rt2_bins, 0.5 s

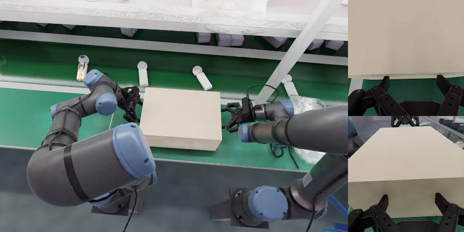R 382 -162 108, 0 87 -50, 100 -1 -1, 88. L 377 220 114, 0 -53 -85, -100 0 0, 88. Camera -91 40 1015, 46 2 -89, 8 -100 2

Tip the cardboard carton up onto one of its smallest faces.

0 126 131 137 127 128 129 0 128 131 128 123 129 128 0
